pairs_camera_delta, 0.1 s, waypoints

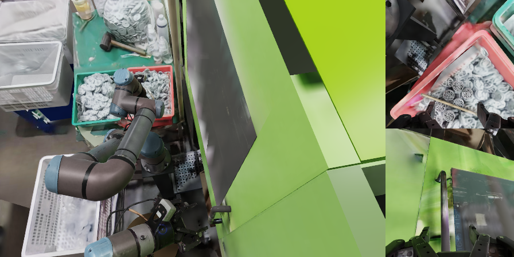R 19 261 791, 78 -11 62, -43 -81 39, 69. L -237 -137 1389, 17 24 95, -76 -58 29, 72. Camera 1318, 0 -43 -90

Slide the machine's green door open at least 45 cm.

R: position x=+35 y=-10 z=+3 rotation rx=+0.3 ry=+0.1 rz=+0.2 grip=-40 | L: position x=-8 y=+15 z=+46 rotation rx=-8.9 ry=-6.4 rz=+4.3 grip=-31
